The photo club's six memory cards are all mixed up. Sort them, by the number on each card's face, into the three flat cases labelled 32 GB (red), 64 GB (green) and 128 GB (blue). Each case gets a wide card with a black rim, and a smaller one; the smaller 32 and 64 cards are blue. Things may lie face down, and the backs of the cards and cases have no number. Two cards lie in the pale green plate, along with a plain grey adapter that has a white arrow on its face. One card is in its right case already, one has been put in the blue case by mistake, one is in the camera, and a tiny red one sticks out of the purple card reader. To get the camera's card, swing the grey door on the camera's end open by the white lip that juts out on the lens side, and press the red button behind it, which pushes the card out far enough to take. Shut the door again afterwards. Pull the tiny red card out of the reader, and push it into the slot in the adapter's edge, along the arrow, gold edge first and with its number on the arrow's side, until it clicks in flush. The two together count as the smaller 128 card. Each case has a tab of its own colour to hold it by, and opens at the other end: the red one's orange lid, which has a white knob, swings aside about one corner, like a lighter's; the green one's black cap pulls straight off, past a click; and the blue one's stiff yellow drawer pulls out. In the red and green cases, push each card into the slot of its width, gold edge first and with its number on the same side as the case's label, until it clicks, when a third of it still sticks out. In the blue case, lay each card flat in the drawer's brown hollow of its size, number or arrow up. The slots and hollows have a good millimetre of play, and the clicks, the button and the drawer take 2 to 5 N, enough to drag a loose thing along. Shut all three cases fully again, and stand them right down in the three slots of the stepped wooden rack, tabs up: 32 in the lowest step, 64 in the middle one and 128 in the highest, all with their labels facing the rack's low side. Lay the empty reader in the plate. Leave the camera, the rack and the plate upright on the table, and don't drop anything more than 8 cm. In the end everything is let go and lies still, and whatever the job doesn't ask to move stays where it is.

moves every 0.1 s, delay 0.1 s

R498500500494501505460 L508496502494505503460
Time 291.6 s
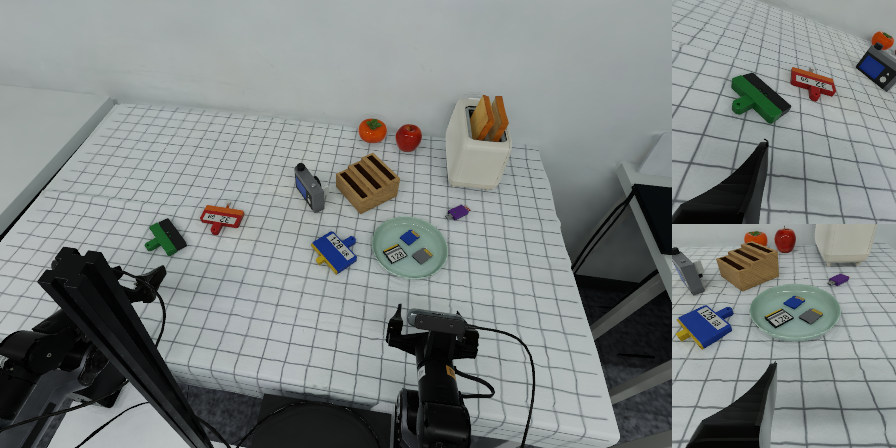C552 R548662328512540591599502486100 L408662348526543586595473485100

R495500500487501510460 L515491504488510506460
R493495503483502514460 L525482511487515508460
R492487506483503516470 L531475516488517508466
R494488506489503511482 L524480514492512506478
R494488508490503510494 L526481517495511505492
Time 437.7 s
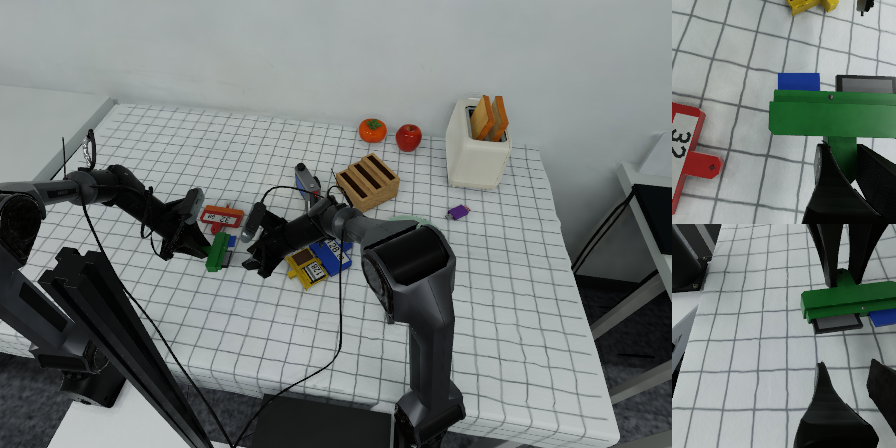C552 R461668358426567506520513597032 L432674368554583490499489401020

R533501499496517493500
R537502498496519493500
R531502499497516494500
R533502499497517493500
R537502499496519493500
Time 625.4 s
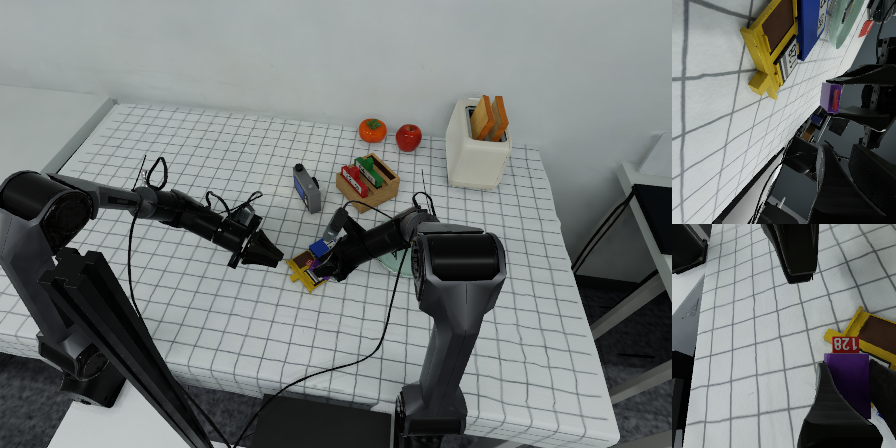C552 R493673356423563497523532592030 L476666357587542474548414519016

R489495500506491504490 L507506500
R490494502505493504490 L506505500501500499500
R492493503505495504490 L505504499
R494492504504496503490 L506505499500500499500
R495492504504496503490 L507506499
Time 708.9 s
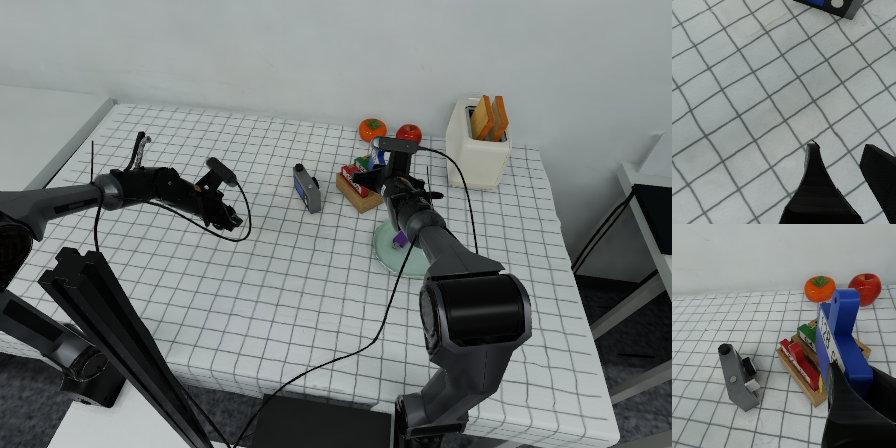C552 R531640407487539591599514508014 L447666386535587535572500430034

R508480532518486496490
R509482534517483497490
R507484528514485498490
R506489527511481497490
R507493529510478497490
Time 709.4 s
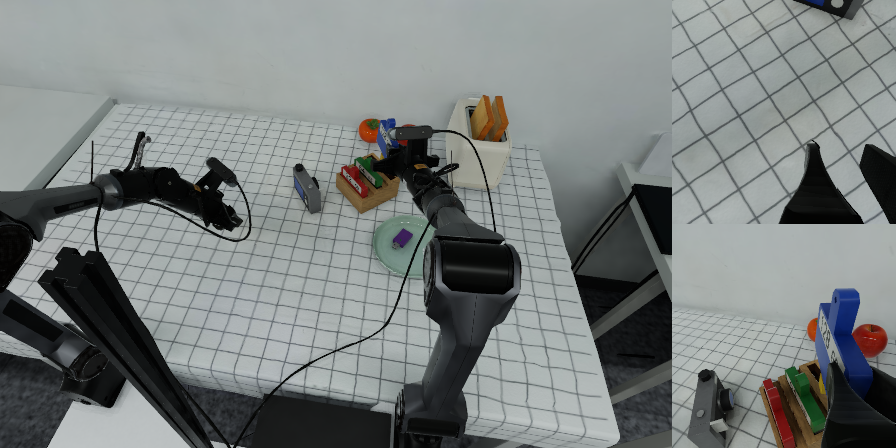C552 R536638418475527593597508524014 L447666386535587535572500430034

R509501531508475497490
R508509528505474496490
R502507515502481498490
R497511507501486499490
R495513502501490500490
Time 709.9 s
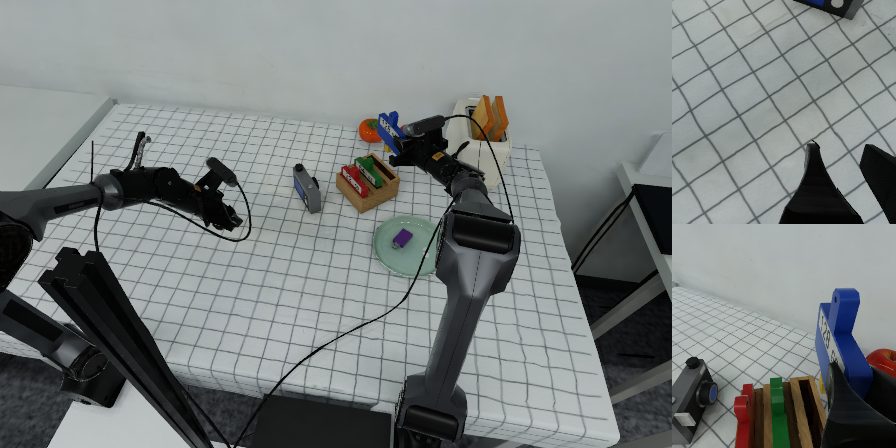C552 R541643429453525585588502548014 L447666386535587535572500430034

R495511501501491501490
R497510499502494500490
R497507498502496500490
R496504498503496500490
R496504497503497502490
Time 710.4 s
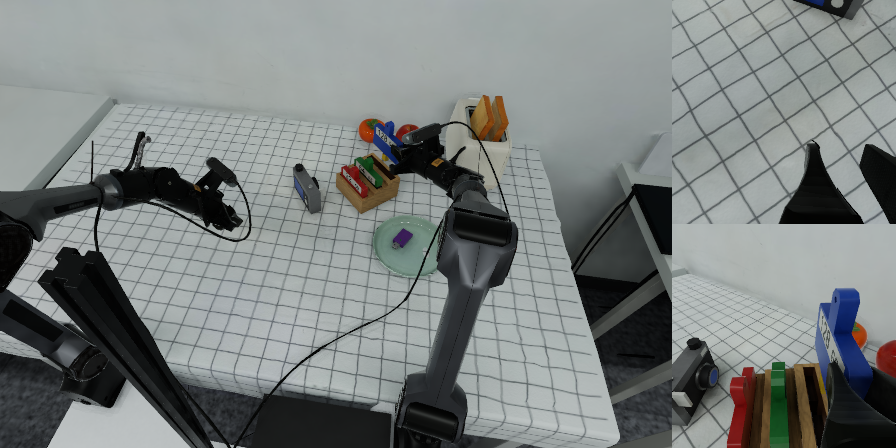C552 R540651430449527582585501552014 L447666386535587535572500430034

R496503497502497503490
R496502497502498503490
R496502496502498503490
R495503496502498502490
R495501497502497502490
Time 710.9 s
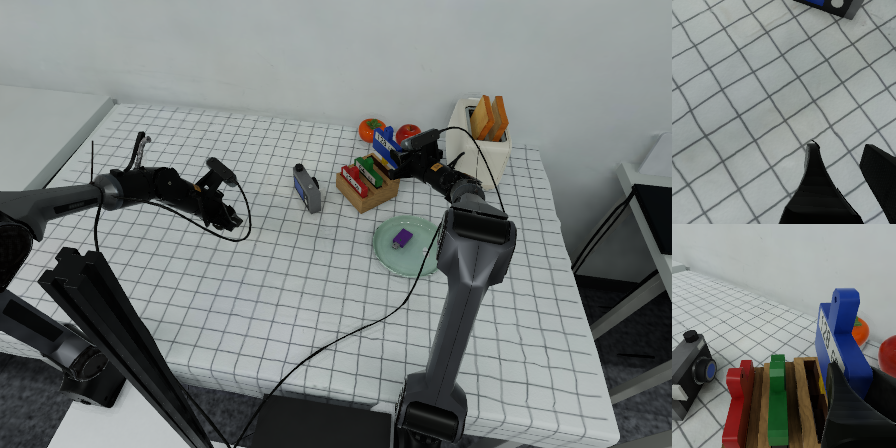C552 R540654430449527582585501552014 L447666386535587535572500430034

R495498497502497503490
R495495497502497503490
R495493497503497503490
R495493497503498503490
R495493497503498503490
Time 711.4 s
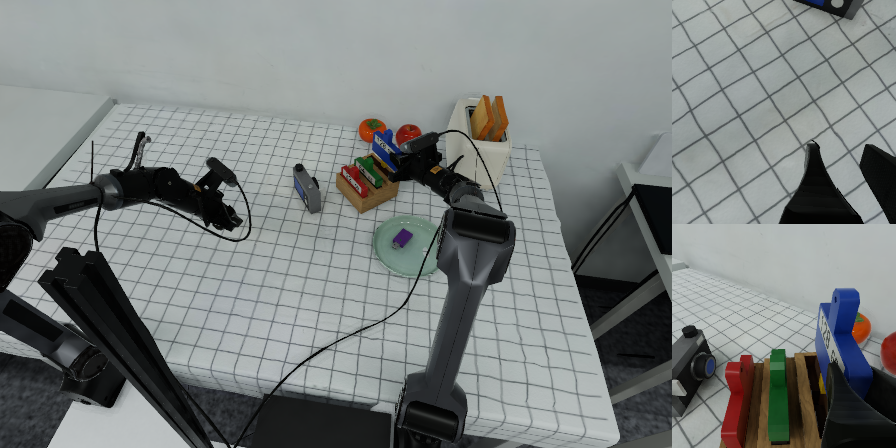C552 R540655430449526582585501553014 L447666386535587535572500430034

R496494497502498502490
R498496498
R499497499
R500498499
hold
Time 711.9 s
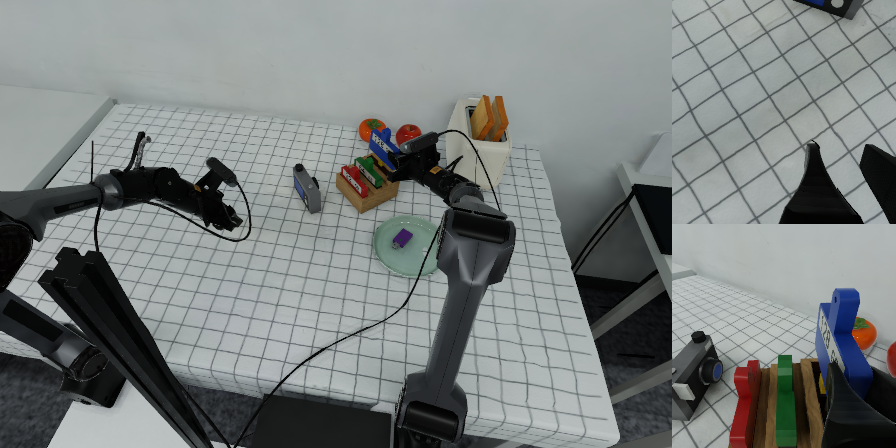C552 R539654429447524581584502554014 L447666386535587535572500430034

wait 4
R500502500
R500505500501500499490
R500506500
R500508501
R499510501
R499511501
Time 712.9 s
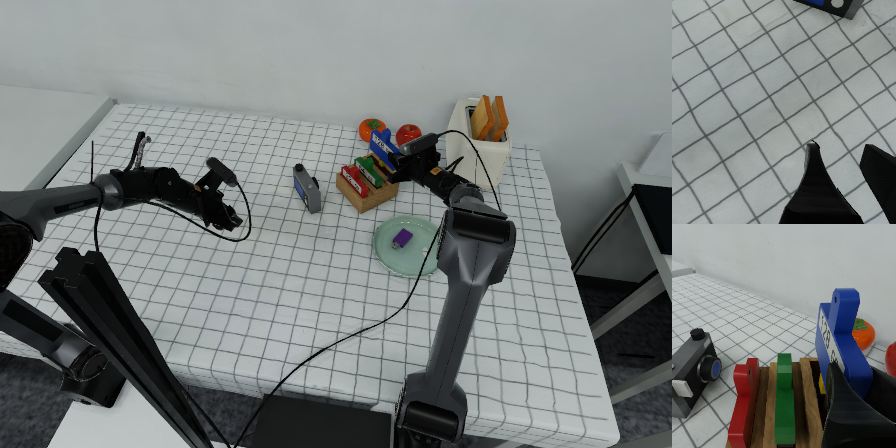C552 R539655429447523582584499555014 L447666386535587535572500430034

R499514501
R499515501
R499514501
R499513501
R499512501
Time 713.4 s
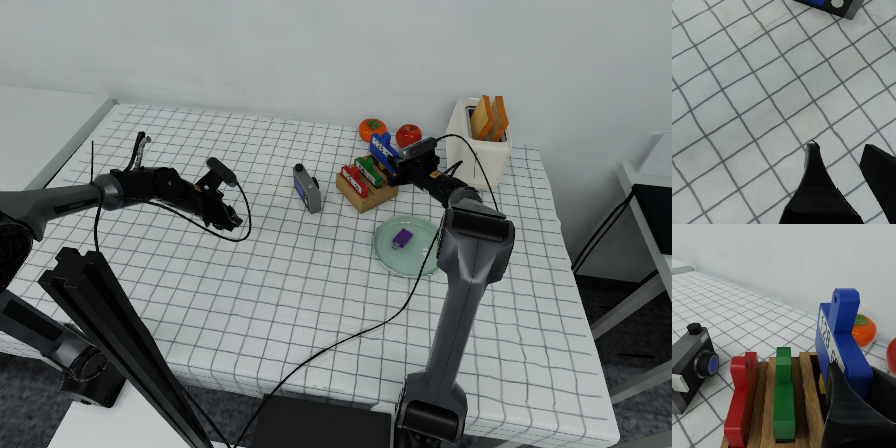C552 R539658429447523582584500554014 L447666386535587535572500430034

R498509500
R498508500
R499507501
R498506501
R498506501
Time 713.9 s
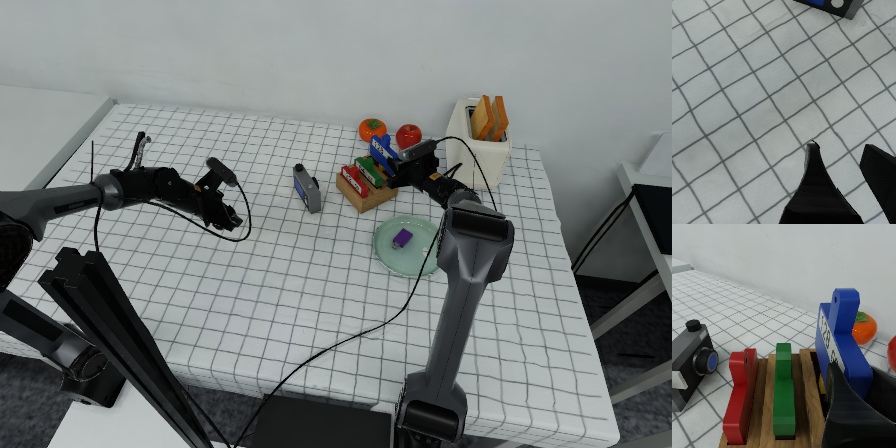C552 R539659429447523582584500554014 L447666386535587535572500430034

R498505501
R499504501
R498502500
hold
hold
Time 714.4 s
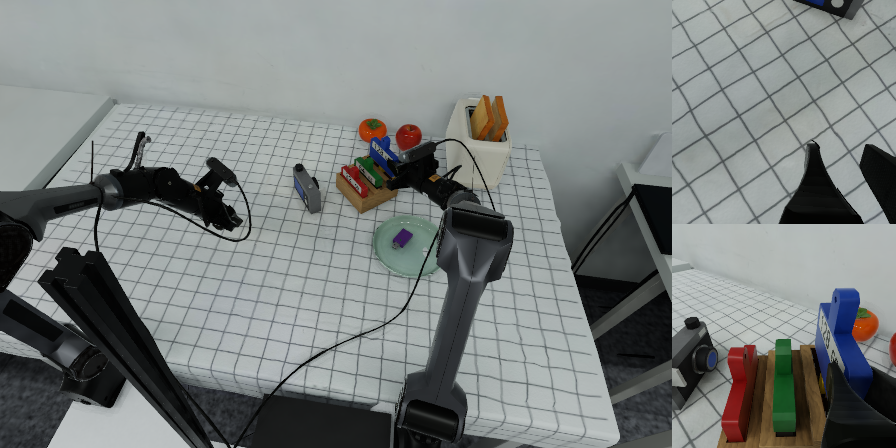C552 R539660429447524582584501554014 L447666386535587535572500430034

hold
hold
R499500500500499499490
R498501500
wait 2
R499503500
R499506500
R499507500
R499507500
R500506500
R500506500
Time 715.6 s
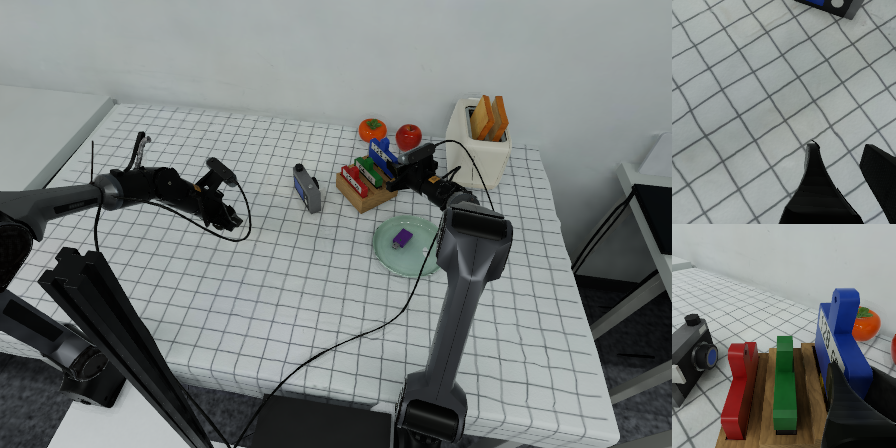C552 R539661429447523581583500555014 L447666386535587535572500430034

R501505500
R501504500
R501502500
R500502500
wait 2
R501504500
R501507500
R501507500
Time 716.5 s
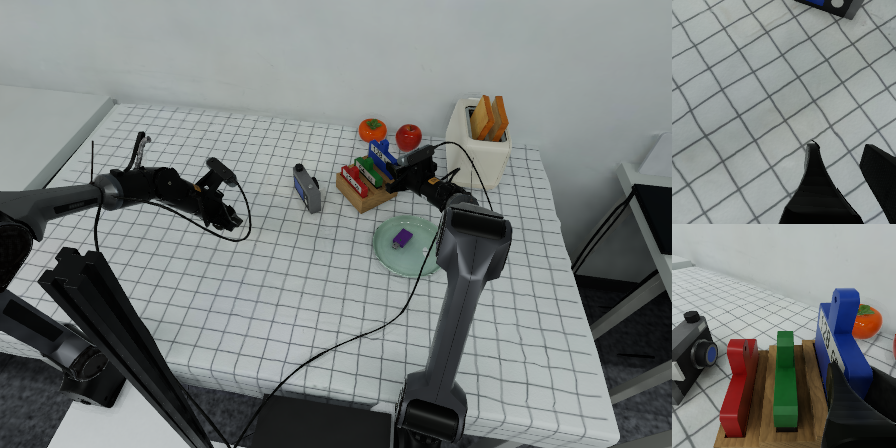C552 R538663429447524581583500555014 L447666386535587535572500430034

R500508500
R499508500
R499506499
R500505499
R500504499
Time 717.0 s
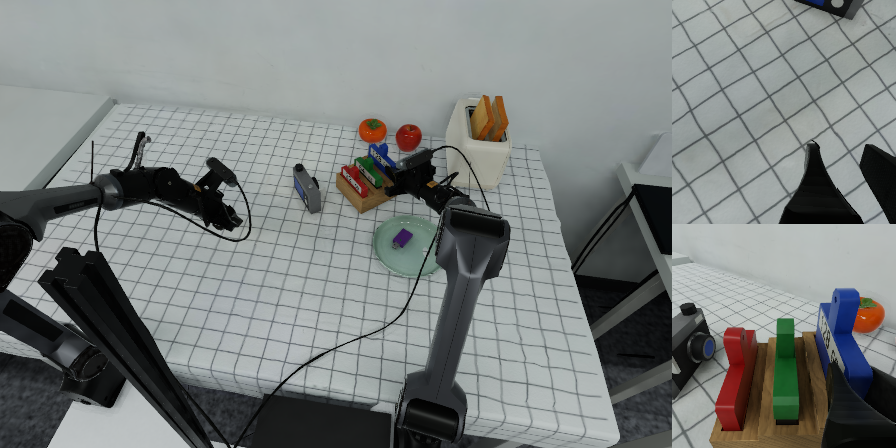C552 R538666429447524581584500555014 L447666386535587535572500430034

R499503499
R499503499
R499503499
R499503499
R499503499
R499503499
R499503499
R500502499
R500502499
R500502499
R499502499
R500502500
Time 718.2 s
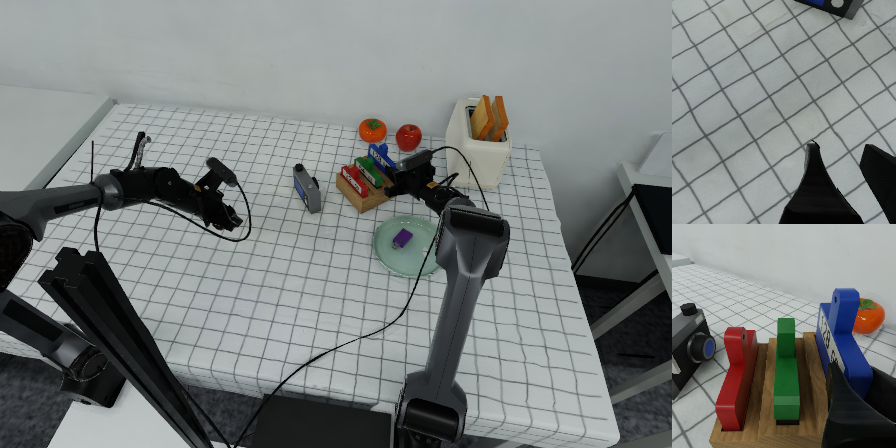C552 R538666429447523581584500555015 L447666386535587535572500430034

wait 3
R500501500500500500514
R500501500500500500514
R500501500500500500512
hold
R500497500
R500497500
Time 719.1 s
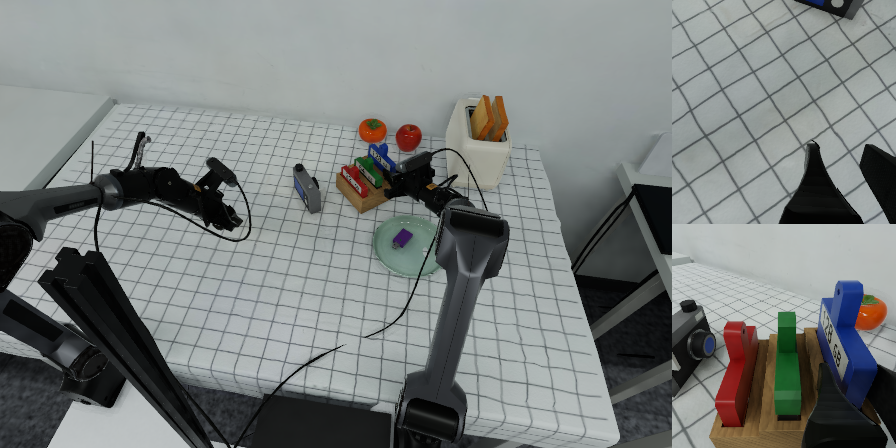C552 R538667429446524581583501555027 L447666386535587535572500430034

R505493492
R511489484
R515484477
R519481473
R517478469
R515476465
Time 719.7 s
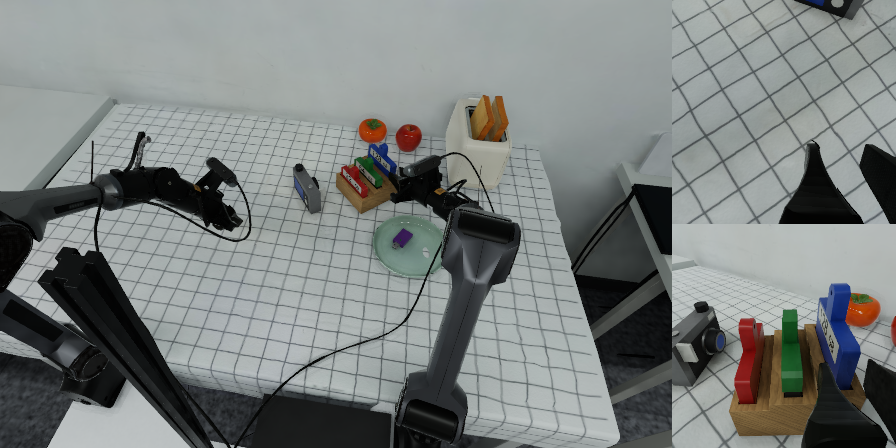C552 R542663420446524581584502555027 L447666386535587535572500430034

R512476467
R510477470
R507485480
R505491489
R504495495
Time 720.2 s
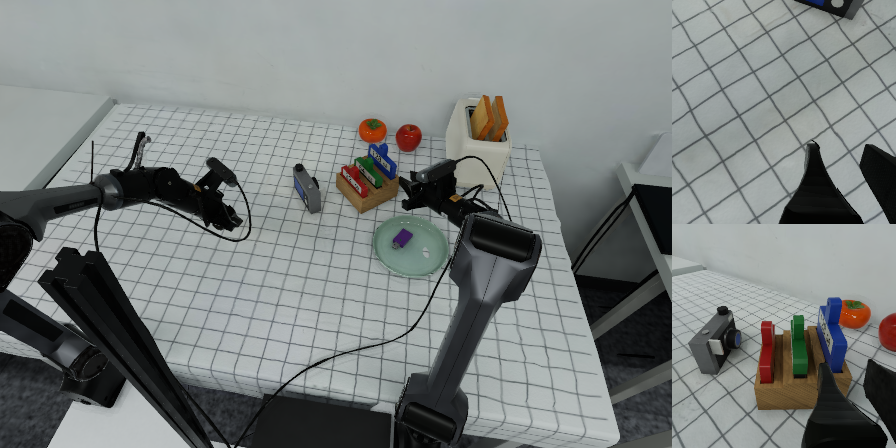C552 R545656410446523581583501555027 L447666386535587535572500430034

R503497498
R503497498
R503497498
R502497498
R502497499
R501498500
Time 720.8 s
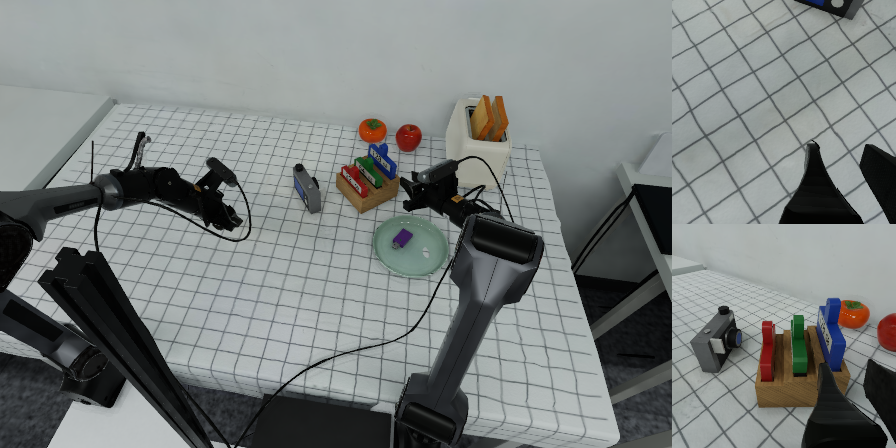C552 R546655410446523581583500555027 L447666386535587535572500430034

hold
hold
hold
hold
hold
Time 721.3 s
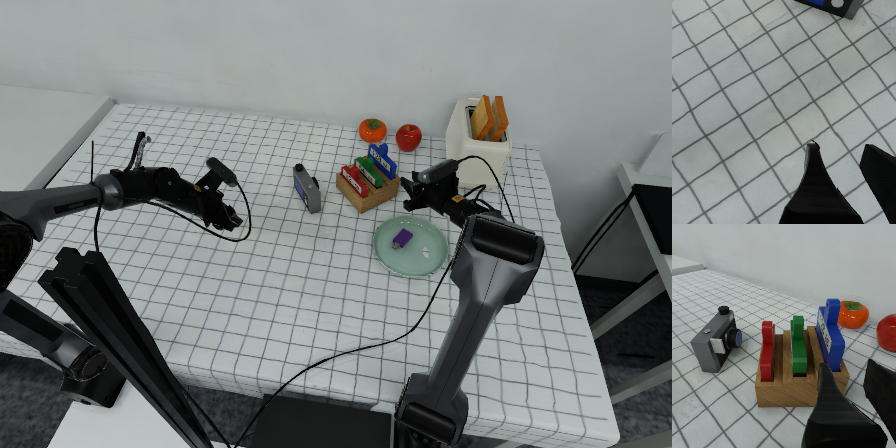C552 R546655409446523581583500555027 L447666386535587535572500430034

hold
hold
hold
hold
hold
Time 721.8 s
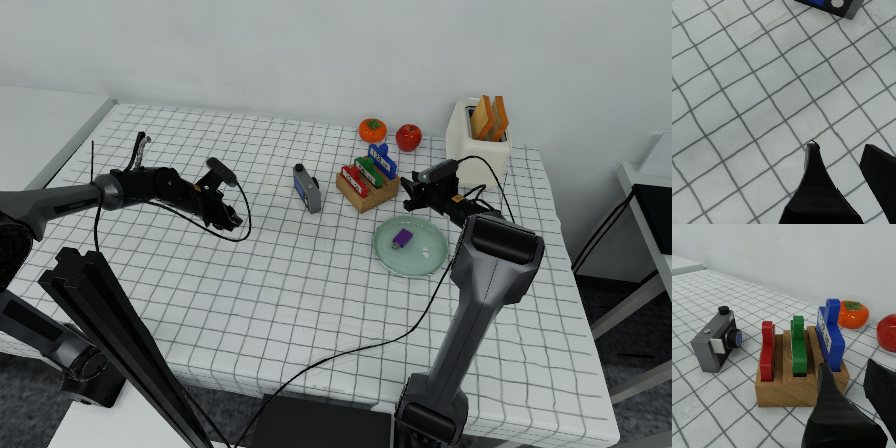C552 R546655409446523581583500555027 L447666386535587535572500430034

hold
hold
hold
hold
hold
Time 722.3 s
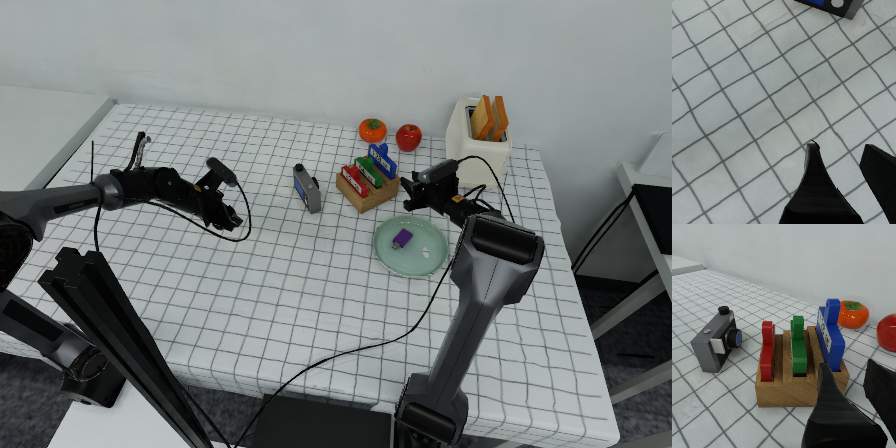C552 R546655409446523581583500555027 L447666386535587535572500430034

done
